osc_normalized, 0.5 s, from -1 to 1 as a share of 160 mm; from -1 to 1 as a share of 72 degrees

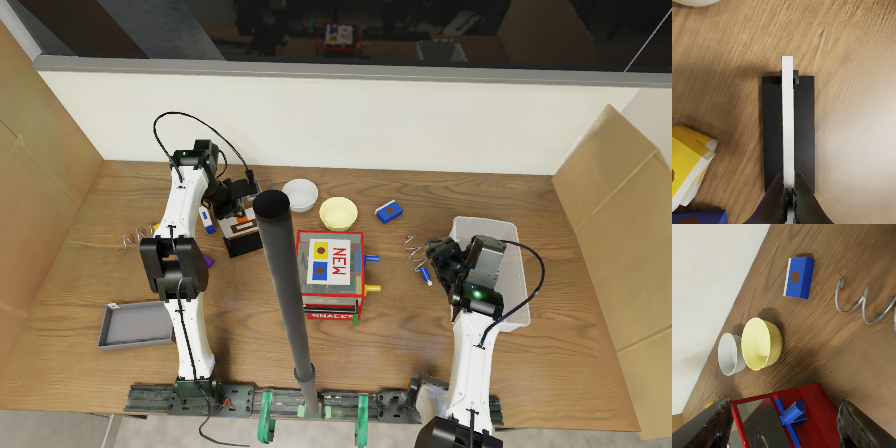R 312 -268 241, 77 24 -59, -43 -49 -76, 52. L 453 230 160, 13 -32 -94, -92 -39 1, 4. Camera -112 -36 1008, 54 0 -84, 3 -100 2

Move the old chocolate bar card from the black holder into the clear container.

[0.180, -0.071, 0.181, 0.348, 0.216, -0.052, 0.03, -0.027, -0.495, 0.170, -0.096, -0.118, -0.128, 1.00]
